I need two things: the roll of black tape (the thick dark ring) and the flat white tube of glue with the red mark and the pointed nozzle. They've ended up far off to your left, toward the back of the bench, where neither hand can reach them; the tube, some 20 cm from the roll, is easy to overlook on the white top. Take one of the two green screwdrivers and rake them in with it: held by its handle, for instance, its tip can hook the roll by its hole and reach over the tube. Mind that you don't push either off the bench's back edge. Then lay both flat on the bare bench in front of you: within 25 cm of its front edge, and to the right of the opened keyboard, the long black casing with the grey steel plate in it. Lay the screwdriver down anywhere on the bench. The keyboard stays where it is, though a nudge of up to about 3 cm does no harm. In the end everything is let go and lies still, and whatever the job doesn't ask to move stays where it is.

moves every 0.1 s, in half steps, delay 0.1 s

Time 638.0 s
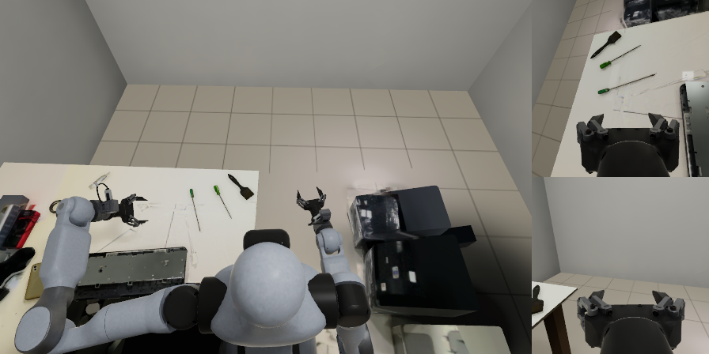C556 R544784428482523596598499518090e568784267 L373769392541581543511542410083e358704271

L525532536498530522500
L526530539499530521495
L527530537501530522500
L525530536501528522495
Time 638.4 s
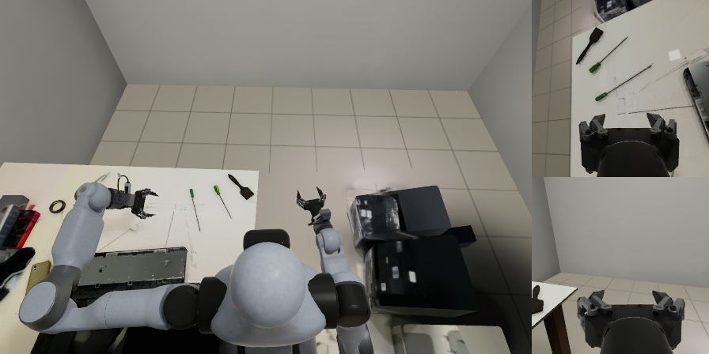C556 R544784428482523596598499518090e568784267 L378774401536587535484542411077e357700284

L528528535499530521500
L525530536499530521494
L526530539501530522495
L526532539500530523493
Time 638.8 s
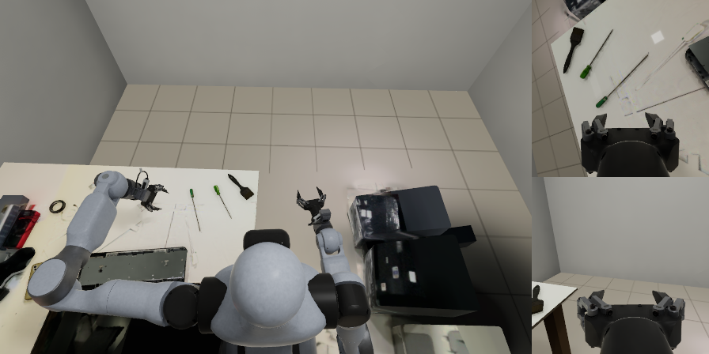C556 R544784428482523596598499518090e568784267 L384780409528591529459539418071e357697297

L526532539500530523495
L527532537499530521493
L525532536499530521495
L524532538501530522492
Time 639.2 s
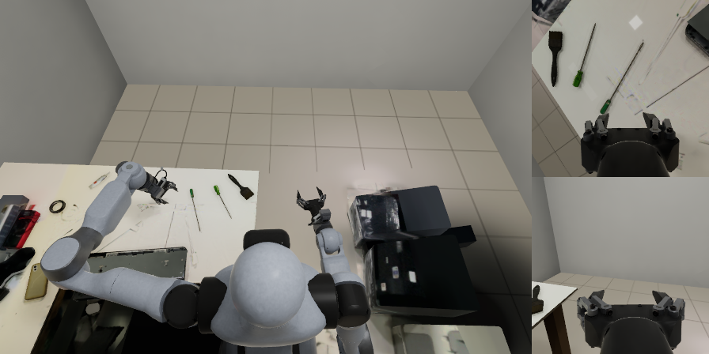C556 R544784428482523596598499518090e568784267 L390785417519595524436531430063e360695310

L526532539501530522494
L527534537498528522491
L526534539498528522494
L525532536500528519491
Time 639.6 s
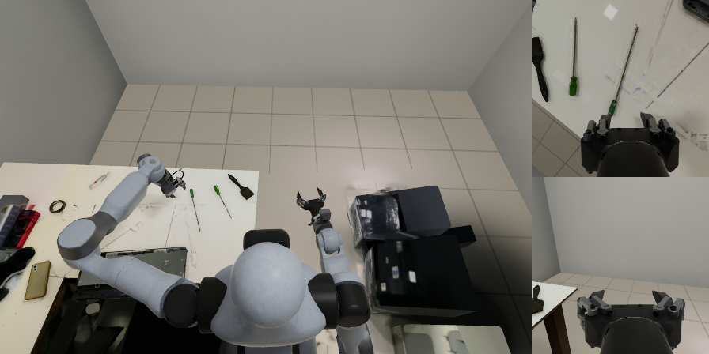C556 R544784428482523596598499518090e568784267 L396792426508597522418519446054e365694323

L518528529500524516493
L515524523499518513500
L507512511500508507500
L505512508500508507494
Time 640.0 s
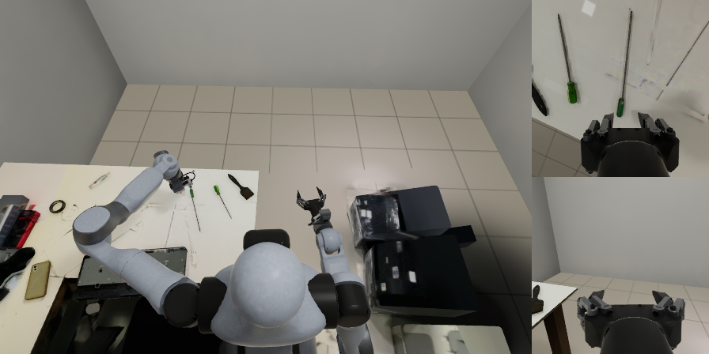C556 R544784428482523596598499518090e568784267 L400796432501598522409510460046e370694332

L506512510500510507494
L513514510499510506500e518488525
L504510509499506506500e516484521
L501506510500506507500
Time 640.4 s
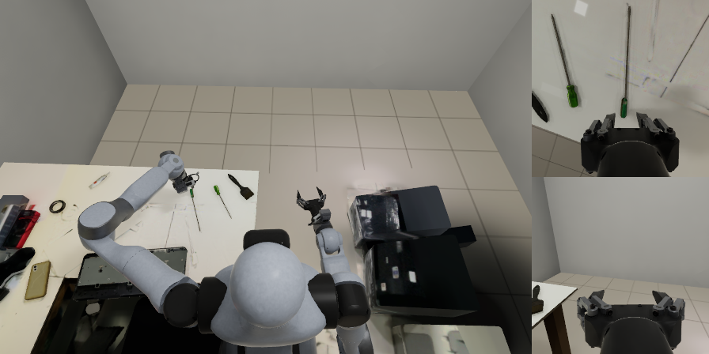C556 R544784428482523596598499518090e568784267 L402799434498598522406506466041e372694336

L501506510501506505500
L504506509500504504500
L503508506500504504500
L502506504
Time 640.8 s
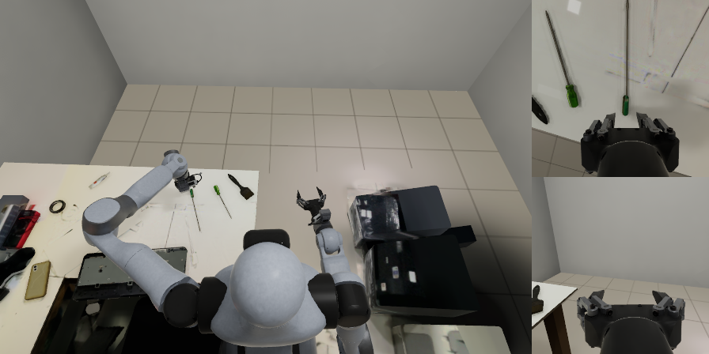C556 R544784428482523596598499518090e568784267 L403799436495597523405503469040e375693338

L500506500e508488507
Le506488506
L495498501
hold
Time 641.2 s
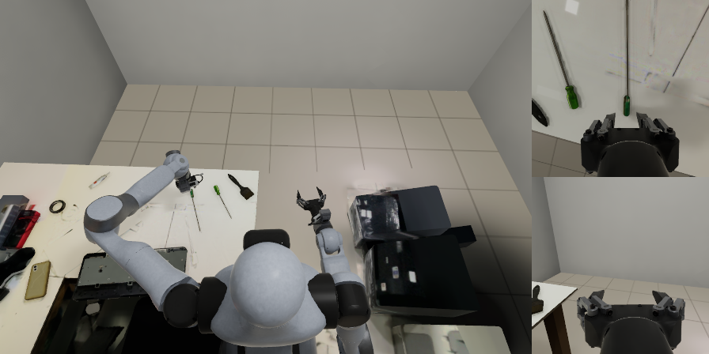C556 R544784428482523596598499518090e568784267 L403800436495597523405502470040e376692340

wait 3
L496524502500502500500
L494542503
L490550497
L494534499
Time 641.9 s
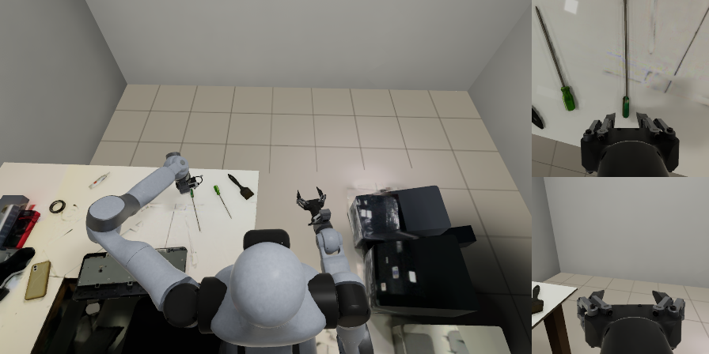C556 R544784428482523596598499518090e568784267 L402805437495597523404502471040e376693341

L497526501
L500524504e514496515
L498524503e514492515
L496516502
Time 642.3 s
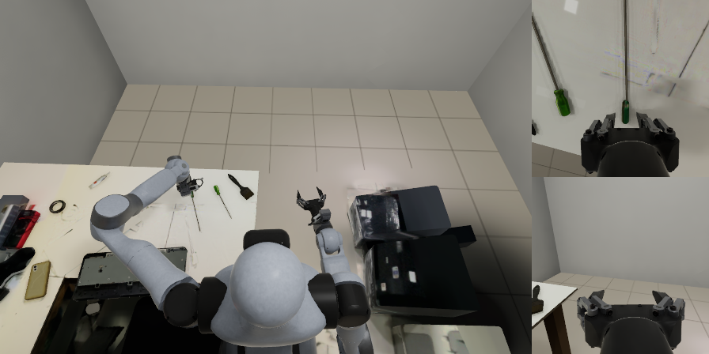C556 R544784428482523596598499518090e568784267 L402810437495597523404502471040e378695343

L496512502
L499514502
L499516502
L499514502
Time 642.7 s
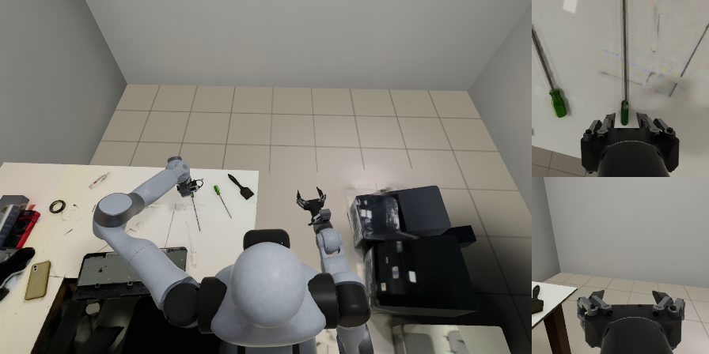C556 R544784428482523596598499518090e568784267 L401813438495597523404502471040e379695344

L499512502e510492511
L500508500500500500460e508490510
L498502499499502502460
L500500500500500500472
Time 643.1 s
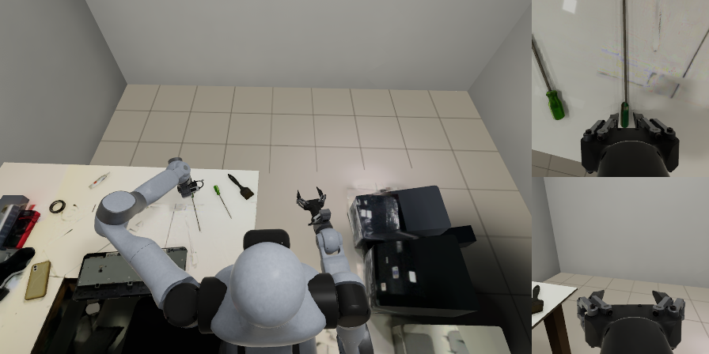C556 R544784428482523596598499518090e568784267 L401815438495597523404502471021e380694345

L502500501500500500487
L502500501500500500487
L500500500500500500487
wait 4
L499476497500492500490
L496450495500482500490
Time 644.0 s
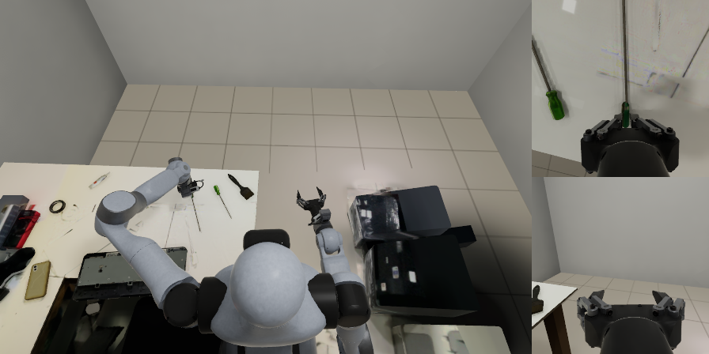C556 R544784428482523596598499518090e568784267 L401814438495597522405502470014e380694345

L497446498502474501490
L498458496503468499490
L498474492501466498490
L493478491500464500490
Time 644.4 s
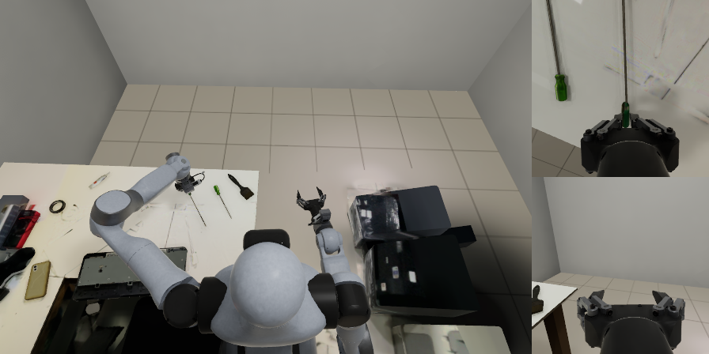C556 R544784428482523596598499518090e568784267 L399805436490597521413501450014e379690344

L496482491500464500490
L500484493501464498490
L497488494501466498490
L495490492500466500490
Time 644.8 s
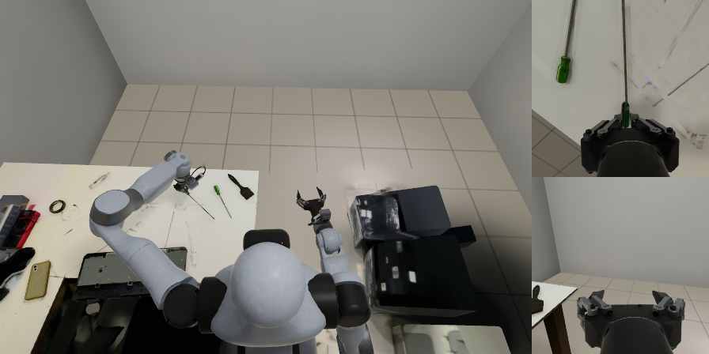C556 R544784428482523596598499518090e568784267 L396802434485597517431502428014e379690344

L493492491500464500490
L495494492500464500490
L493496491500464500490
L495496492500464500490
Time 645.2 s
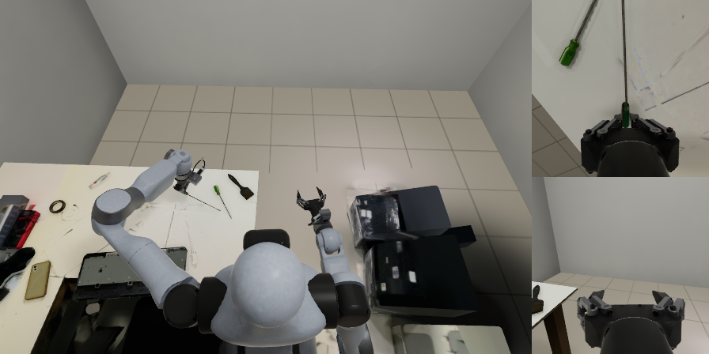C556 R544784428482523596598499518090e568784267 L394801432480597512453502412014e380690345

L493498491500464500490
L493498491500464500490
L493500491500464500490
L493502491500464500490
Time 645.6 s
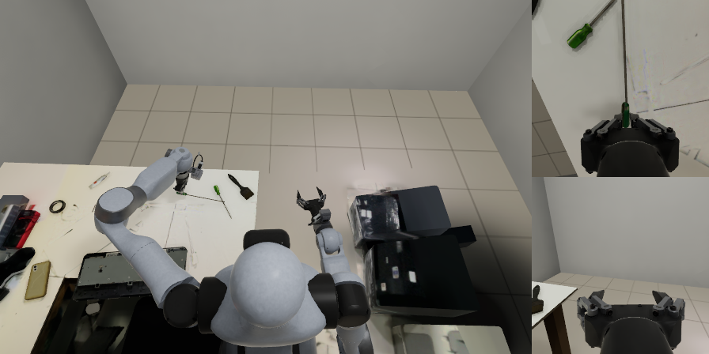C556 R544784428482523596598499518090e568784267 L392800429478597506479501402014e382691346

L493504491500464500490
L493506491500464500490
L493506491500464500490e512496512
L493508491500464500490e513494513
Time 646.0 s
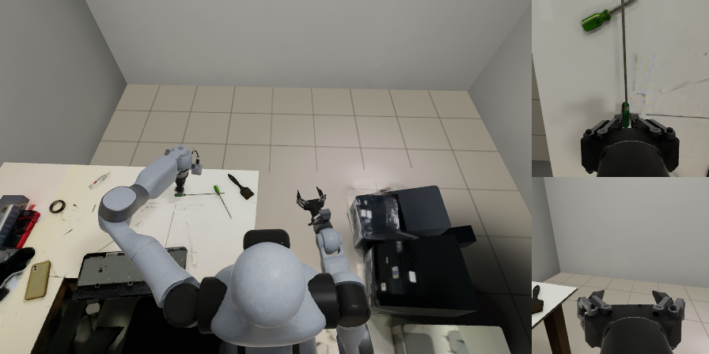C556 R544784428482523596598499518090e568784267 L390801427477597500506501400014e383692348

L486506492501464503490
L489508491502464501490
L493514489500464500490
L493514491498464499490
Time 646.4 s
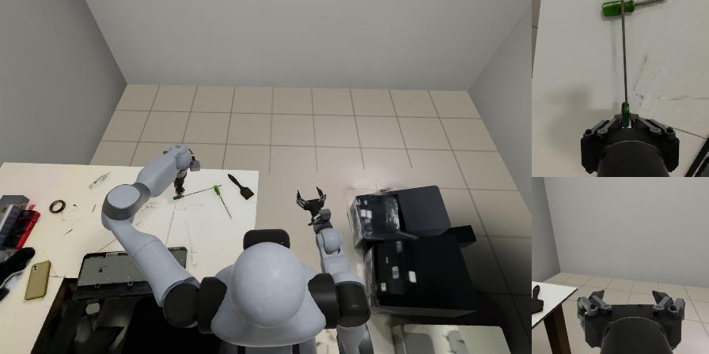C556 R544784428482523596598499518090e568784267 L388802424477597494533502406014e386691350

L493516491498462499490e558438539
L481514493501464503490e581418548
L464514490500462507490e585436545
L458518489499460509490e574468539
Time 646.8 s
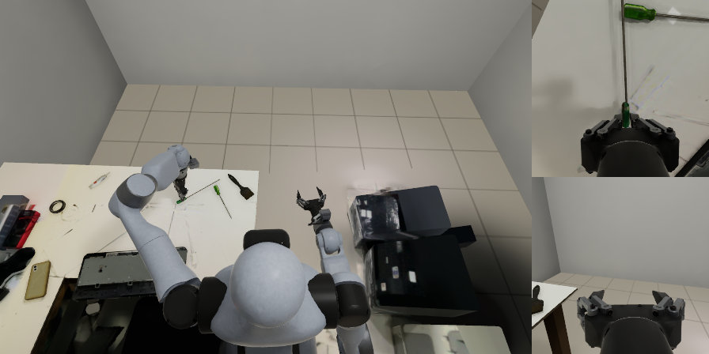C556 R544784428482523596598499518090e568784267 L390807422484598488557499418014e395684356

L465510493499480509490
L479510497499490506490
L495516497499490502490
L498520496499490502490e524506514
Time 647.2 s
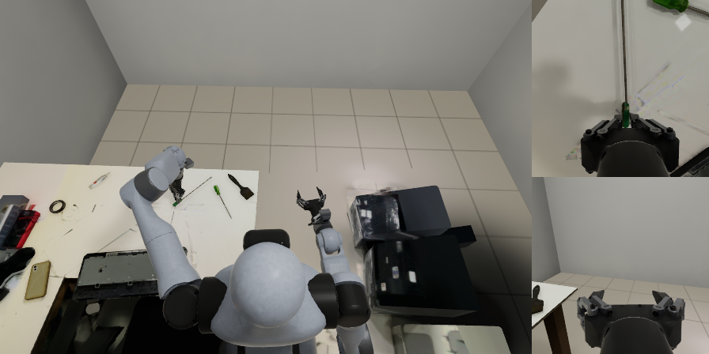C556 R544784428482523596598499518090e568784267 L385809420483597485569501428014e404681361

L496516495499492502490e525502513
L490512497501494503490
L492512498
L496514495500494500490e522506510
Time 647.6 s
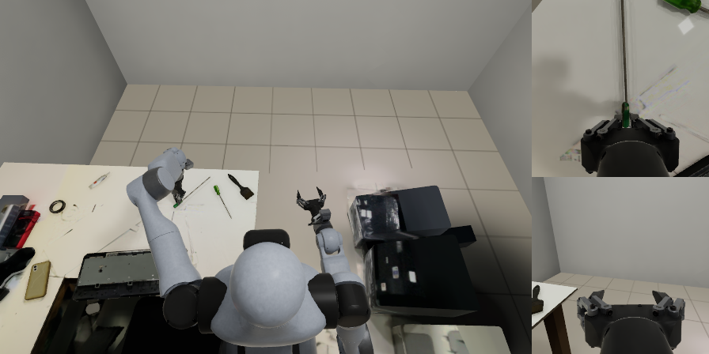C556 R544784428482523596598499518090e568784267 L385812420483597484573502432014e407683363

L500514496498492499490e530506516
L490508497
L494506499
hold
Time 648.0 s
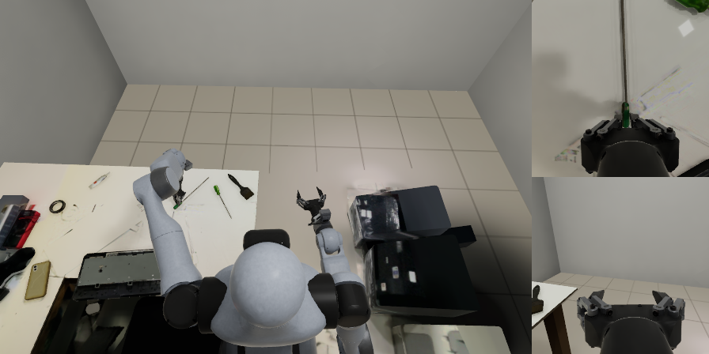C556 R544784428482523596598499518090e568784267 L384814419484597483576502435014e411684365

hold
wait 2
L501502498500500500521
L501502498500500500521
L501500498500500500517
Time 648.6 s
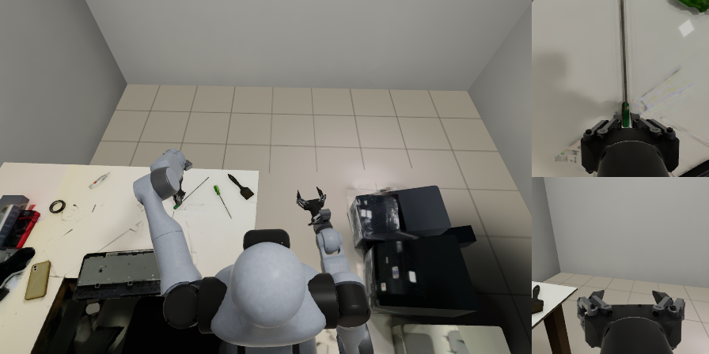C556 R544784428482523596598499518090e568784267 L384814419484597483576502435023e411684365

hold
hold
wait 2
L502496501512500491500
L501494503522500483500
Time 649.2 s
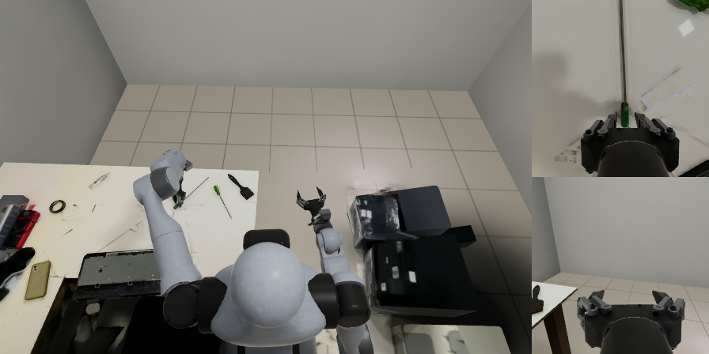C556 R544784428482523596598499518090e568784267 L385815420484598485576502435034e409683364

L503492495525498478505e446452459
L509494496527500474505e449456456
L500494493526502476505
L496500491525500478500
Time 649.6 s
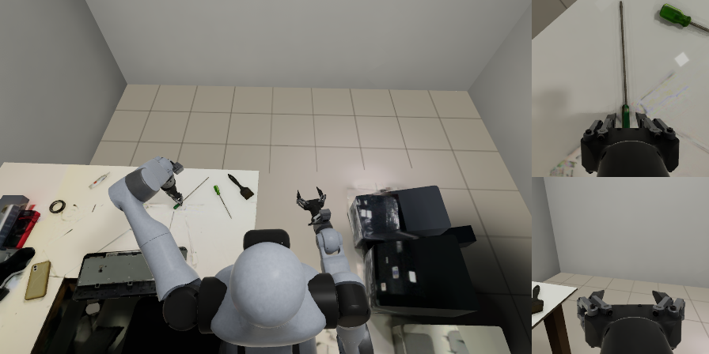C556 R544784428482523596598499518090e568784267 L385813421501600505576503435038e398675355

L504502493528498477500
L506502497529500475500
L506502497527500474500
L503500499528500477500
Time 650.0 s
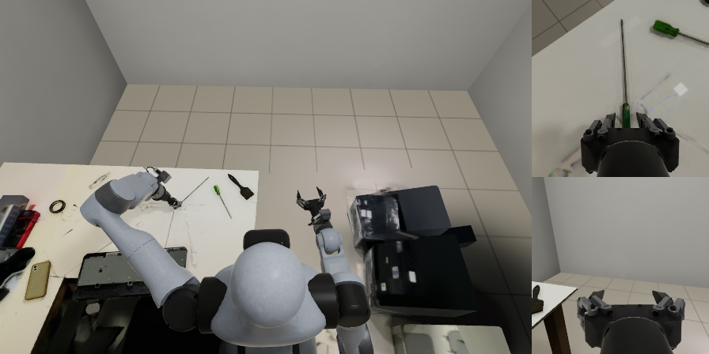C556 R544784428482523596598499518090e568784267 L385814421518595526576503436040e384674343

L503500499528500477500
L505502499529500475500
L501504498529498475500e451546445
L500506496528498477500
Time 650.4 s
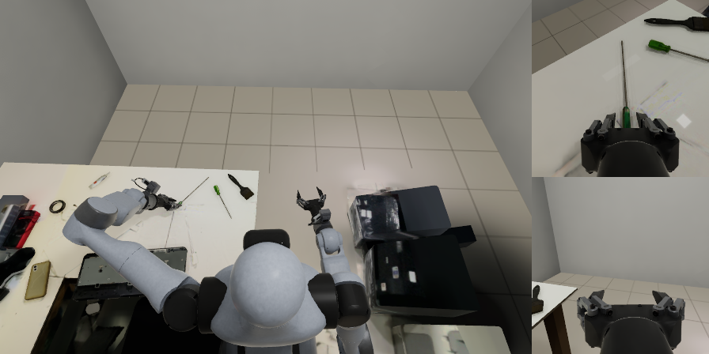C556 R544784428482523596598499518090e568784267 L386814422534582545577504436040e373680333

L500504500528500477500
L498504499528500477500
L494506499528498477500
L495508497528498477500
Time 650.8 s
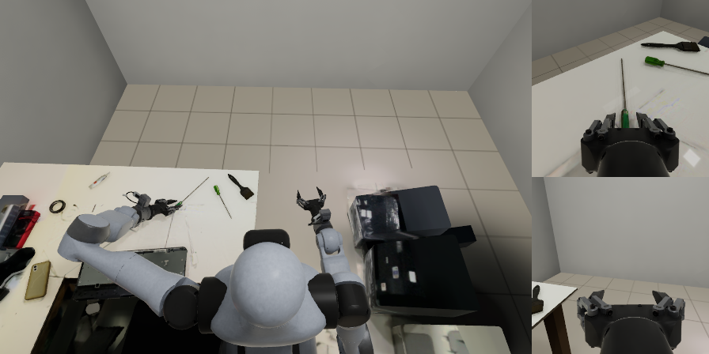C556 R544784428482523596598499518090e568784267 L387813423547563561578503437040e367691326

L494508499528500477500
L493508496527500479500
L492510498515500490500e497548489
L497510498e496520491
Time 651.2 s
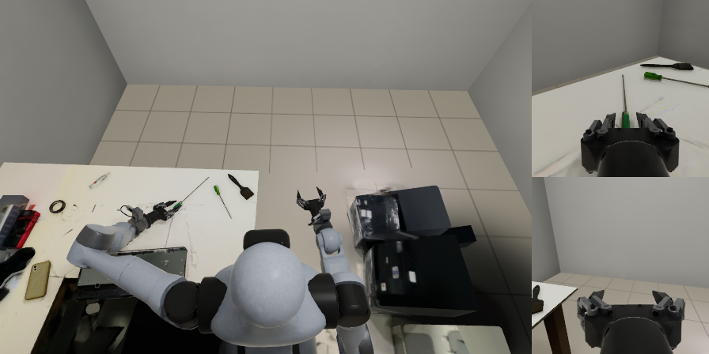C556 R544784428482523596598499518090e568784267 L387814423556542572578503438040e366703325

L497496505
hold
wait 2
L500506500
L500510500
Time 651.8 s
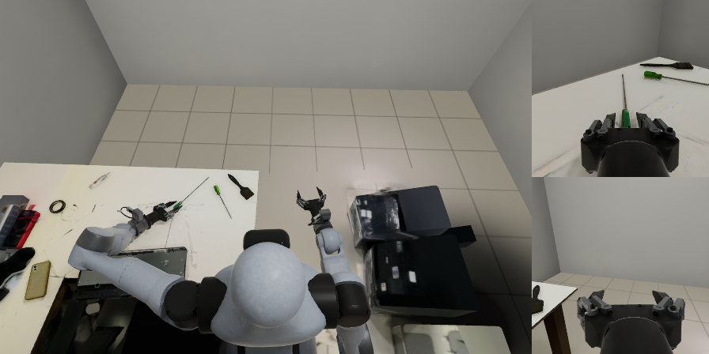C556 R544784428482523596598499518090e568784267 L387814423556541572578503438040e365705324

L503512499
L502510501500498500500
L502506501500498500460
L503504499498500499460
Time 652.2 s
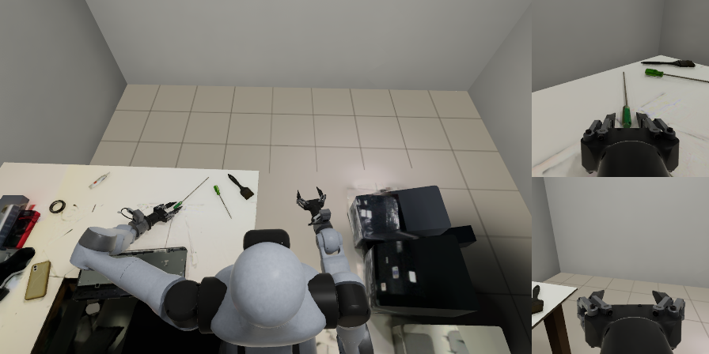C556 R544784428482523596598499518090e568784267 L386816423555541573579504439034e366706324

L504504498498502499473
L503502499500500500486
L503502499500500500486
L504502498500502500486
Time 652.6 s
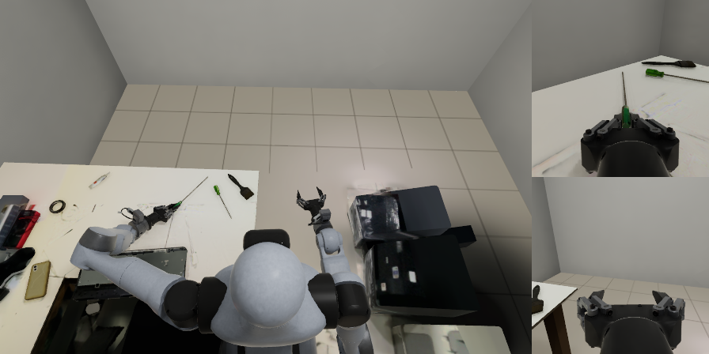C556 R544784428482523596598499518090e568784267 L387816423555541573579503439015e366707324

hold
hold
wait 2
L498472499
L498440499
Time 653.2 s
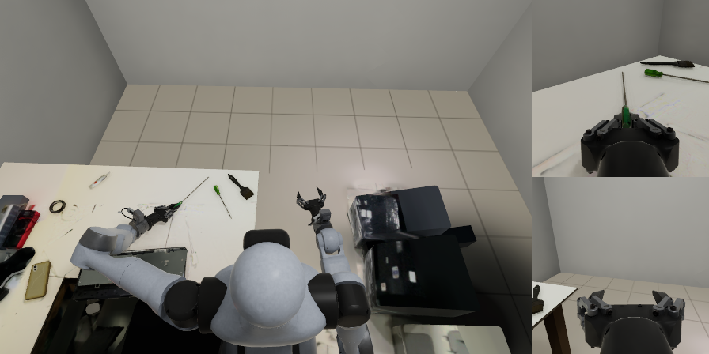C556 R544784428482523596598499518090e568784267 L387816423556542572578503438015e365706323

L477422500500496500490
L464426498499496502490
L447450492500496504490e478486436
L439468489500496504490e482502448
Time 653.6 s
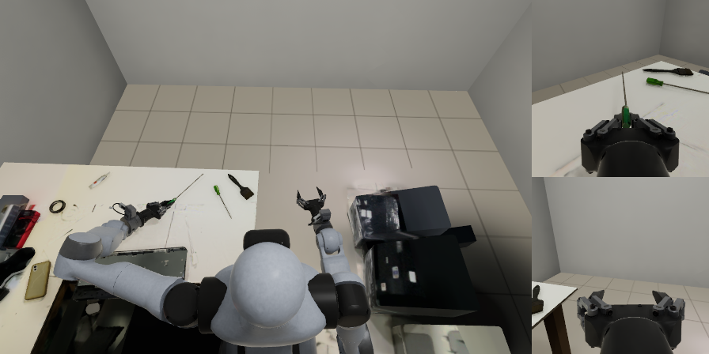C556 R544784428482523596598499518090e568784267 L381804421554544572579503439015e361698315

L431476492500494504490
L430480493499496506490
L428480492499496506490
L426482491499494506490
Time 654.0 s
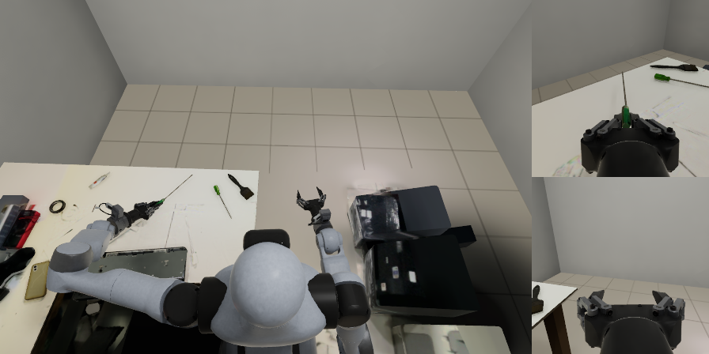C556 R544784428482523596598499518090e568784267 L368801418550548572580505441015e359698307

L425482489499494506490
L428484488499496506490
L425484489498496508490
L425486489496494507490
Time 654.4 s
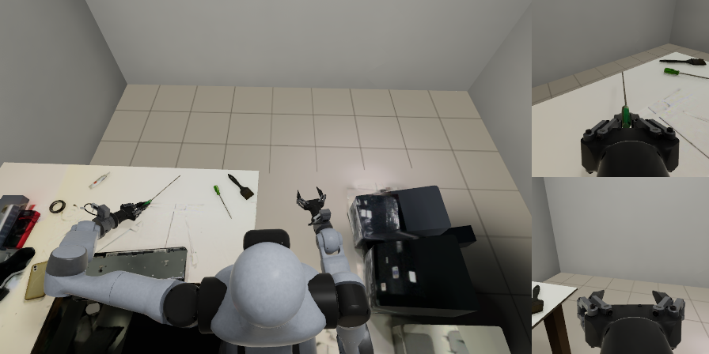C556 R544784428482523596598499518090e568784267 L354798415546551572582507443015e359698305

L424484488497494505490e497508489
L425484486499494506490e498510492
L424484488498494508490
L428484488498494508490
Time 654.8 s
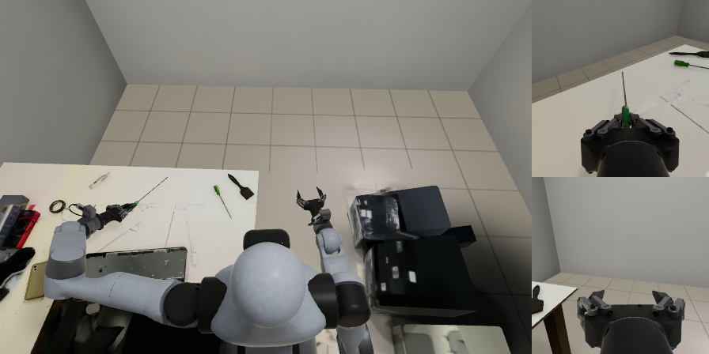C556 R544784428482523596598499518090e568784267 L340796412541555572583509446015e358699304

L429484486497494510490
L429484483495494509490
L428478485495492509490
L429480483494492510490
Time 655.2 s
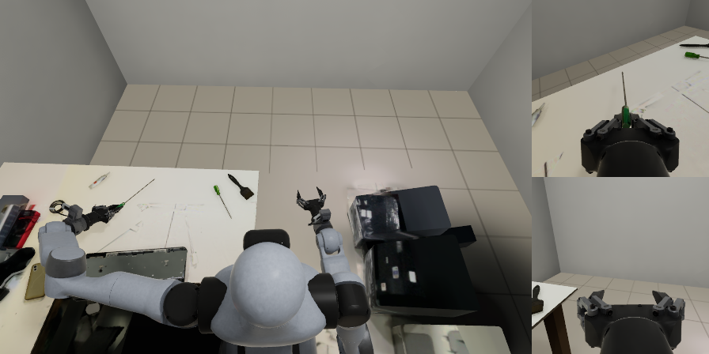C556 R544784428482523596598499518090e568784267 L326793409535560572585512449015e358699304

L431476483496492511490
L428476481495492513490
L430474482495492513490
L432474481493490512490
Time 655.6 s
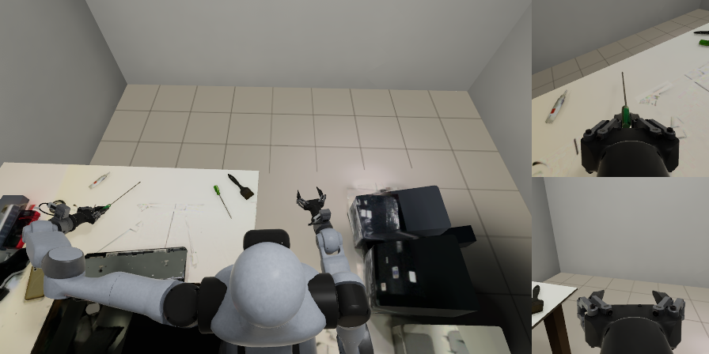C556 R544784428482523596598499518090e568784267 L312790405526567570587517453015e358698304

L432472481492490514490
L432468481494490515490
L434466482493488517490e496490472
L435468480492486518490
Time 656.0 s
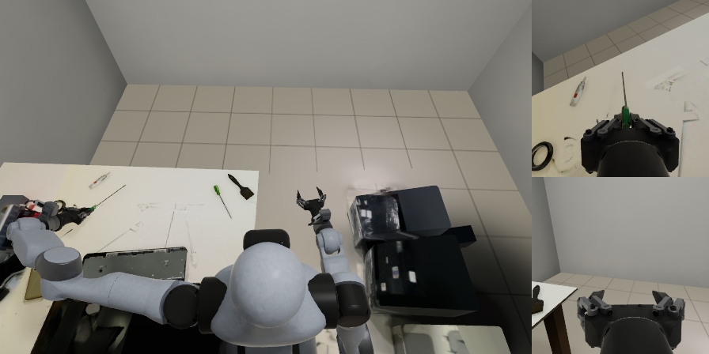C556 R544784428482523596598499518090e568784267 L298786399513574566588523457015e358696302

L443460490494486518490
L448460490492486518490
L446462489490484522490
L445462491489484523490
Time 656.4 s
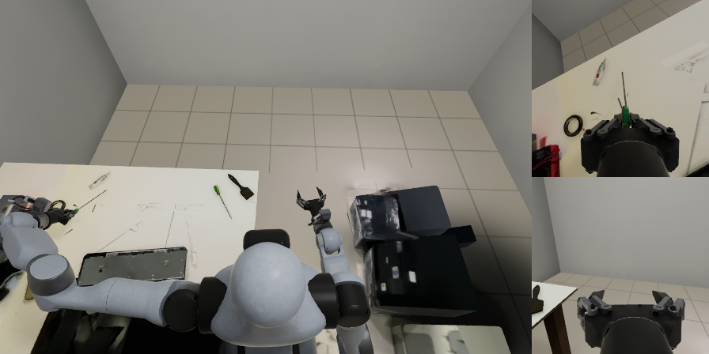C556 R544784428482523596598499518090e568784267 L284780394493581559588533465015e357694296

L452464495487484525490
L455468494486482527490
L460476497486482524490
L458480501485482526490
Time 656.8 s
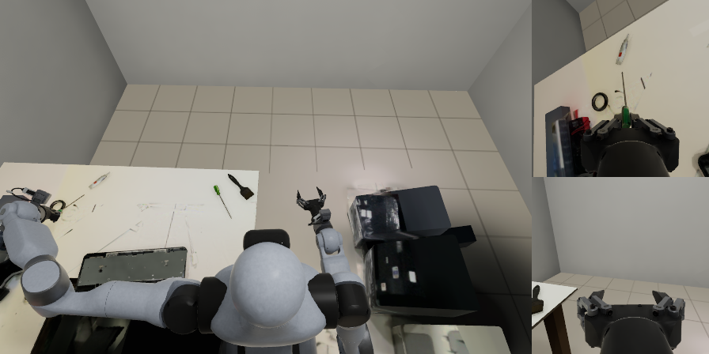C556 R544784428482523596598499518090e568784267 L272773391469583546584546473015e357693293

L456486500485484526490
L463496499486488520490
L470500496488490516490
L471498494489490514490
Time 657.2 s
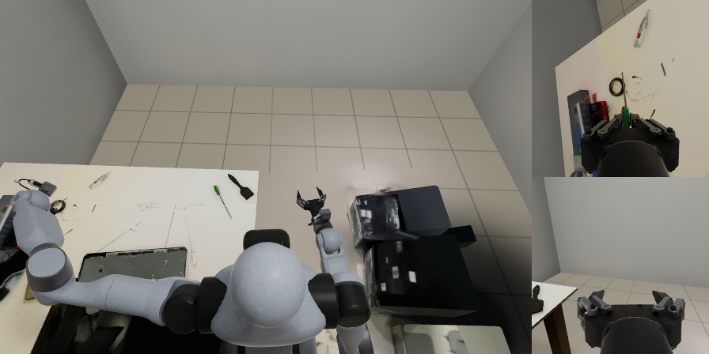C556 R544784428482523596598499518090e568784267 L263770390451581534578557477015e358689299

L479502497492492509490
L479500499495494509490
L482500499496496507490
L487500499497496505490
